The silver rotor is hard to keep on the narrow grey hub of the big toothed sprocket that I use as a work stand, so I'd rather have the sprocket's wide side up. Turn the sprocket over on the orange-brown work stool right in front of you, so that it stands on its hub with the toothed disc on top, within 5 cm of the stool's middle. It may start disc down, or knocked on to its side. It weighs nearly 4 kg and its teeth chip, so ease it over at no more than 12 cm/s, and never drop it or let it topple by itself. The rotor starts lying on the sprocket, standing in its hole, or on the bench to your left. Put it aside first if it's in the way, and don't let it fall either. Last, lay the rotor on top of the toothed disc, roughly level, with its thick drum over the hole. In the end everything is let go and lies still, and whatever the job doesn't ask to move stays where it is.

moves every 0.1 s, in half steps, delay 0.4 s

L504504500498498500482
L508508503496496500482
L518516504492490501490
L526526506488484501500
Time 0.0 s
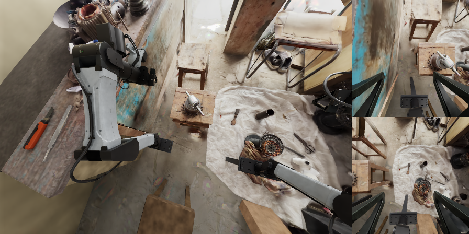C572 R628598287511588546597500478098 L454599329509589545598501479098

L538536507484476503500
L542544506482468504500
L552554505481460508500
L554558503481454512500
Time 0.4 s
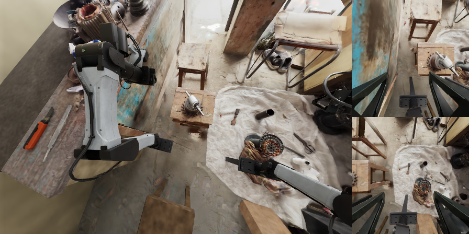C572 R628598287511588546597500478098 L458601329508590543598500481081

L536546501487458511500
L534542497491456513500
L537540491496454518500
L539540491496458518500
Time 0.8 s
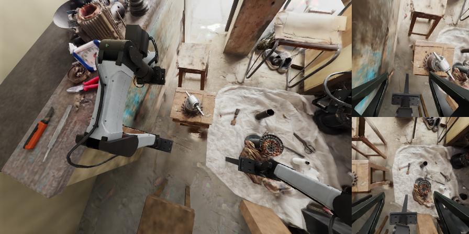C572 R628598287511588546597500478098 L469608330502594535600501491081

L543544488500458520500
L540544483504456522500
L536536483508460523500
L542536480512462523500
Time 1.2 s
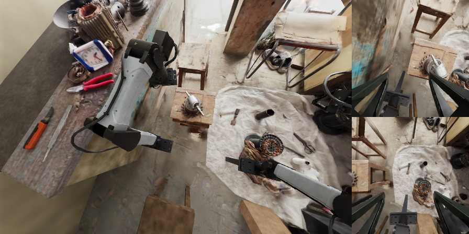C572 R628598287511588546597500478098 L479614330492595531600506506081

L540536477518460524500
L536532477520464522500
L536532473524468520500
L532530473530468521500
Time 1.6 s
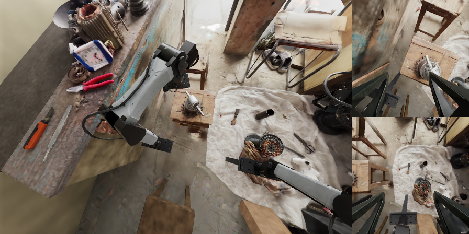C572 R628598287511588546597500478098 L488619329483593532597511519081

L531528473528472521500
L533532471532476519500
L531532471537476517500
L525524472535480515500
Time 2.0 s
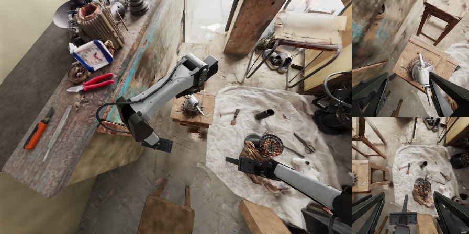C572 R628598287511588546597500478098 L501626324472588538593514534081

L520522476535484513500
L512518481533486511500
L508514483531490511500
L503510490525492510500
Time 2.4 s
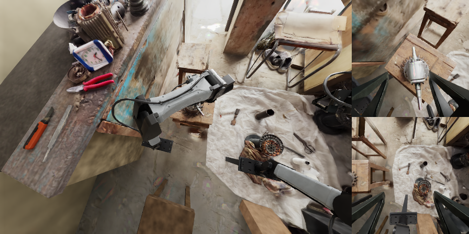C572 R628598287511588546597500478098 L511632319466581548589512543081

L499508494521494512500
L496506496519494512500
L495506494517498514500
L495506492515498513500
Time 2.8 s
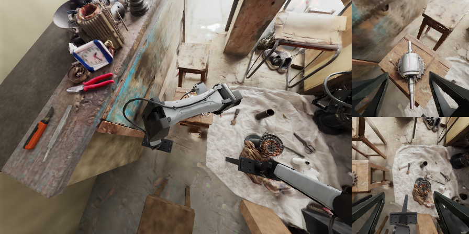C572 R628598287511588546597500478098 L516635315464575556587506549081

L493504493513500513500
L493506493513500513500
L493506491513500513500
L491504493513500515500
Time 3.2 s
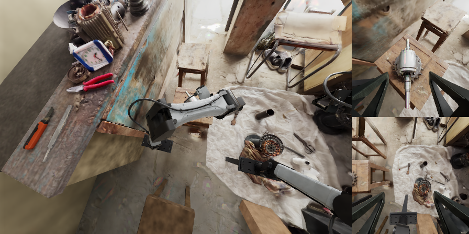C572 R628598287511588546597500478098 L518636314464572560586501551081

L486502497509500515500
L482500500507500517500
L480498502507502517500
L480498502505502516500
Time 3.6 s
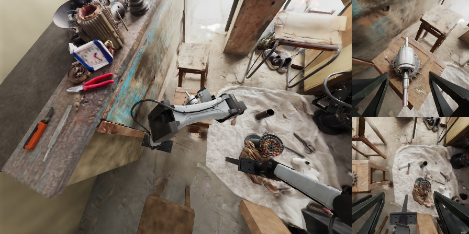C572 R628598287511588546597500478098 L520638312464570562586498551081

L480498502505502516500
L484496501503502516500
L486498499503502514500
L490498499501502510500
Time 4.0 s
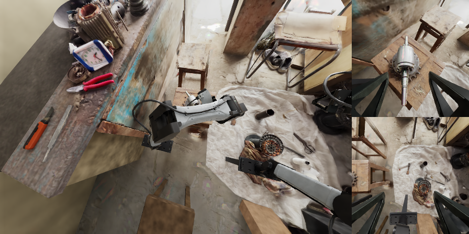C572 R628598287511588546597500478098 L520638312464569563585497552081

L494496499
L496498500
hold
hold
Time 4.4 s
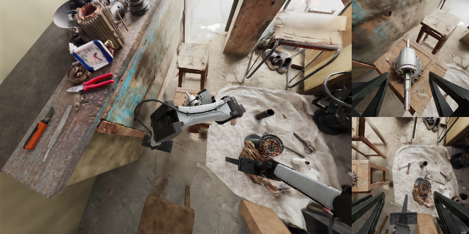C572 R628598287511588546597500478098 L519638312461565564586501551081

hold
hold
L498506504498500498500
L495512508496500496500
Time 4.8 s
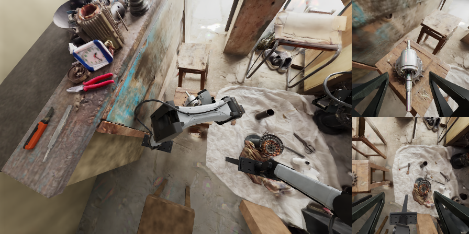C572 R628598287511588546597500478098 L518638312459564565586503551081

L492526519493498493500
L492534527491498487500
L489540537489498485500
L493538538490500481500
L503526530492502479500
L510520527494502479500
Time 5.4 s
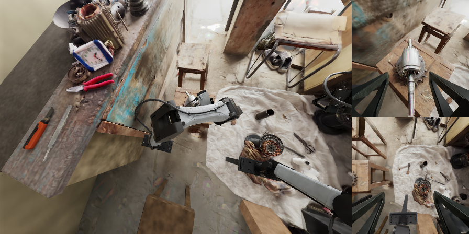C572 R628598287511588546597500478098 L516641313458564564586506550081

L514514523496502482500
L512512521497502484500
L510508519499500484500
L509508517499500484500
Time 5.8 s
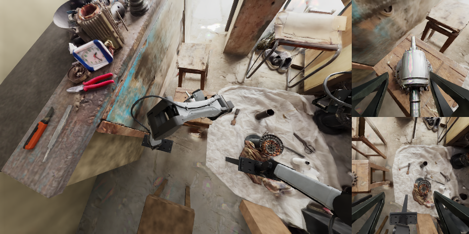C572 R628598287511588546597500478098 L511648318457567560585508552081

L509502515499500486500
L509500515499500486500
L509500515499500486500
L507502515499500486500
